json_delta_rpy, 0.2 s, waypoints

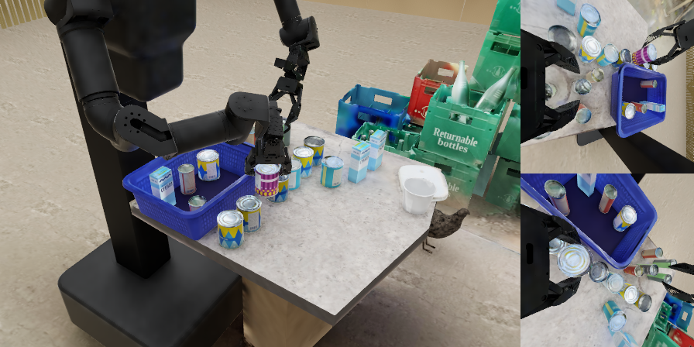R 309 77 125, -27 34 -90, 81 59 -2, 72. L 165 369 130, 0 -59 -81, -100 1 0, 69. Camera 873 -823 865, -45 69 -57, 84 55 0

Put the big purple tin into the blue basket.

{"right": {"position": {"x": -4.4, "y": -1.3, "z": 46.2}, "rotation": {"roll": 1.0, "pitch": -0.6, "yaw": -2.0}, "grip": 0.33}, "left": {"position": {"x": 0.1, "y": 0.0, "z": 0.1}}}
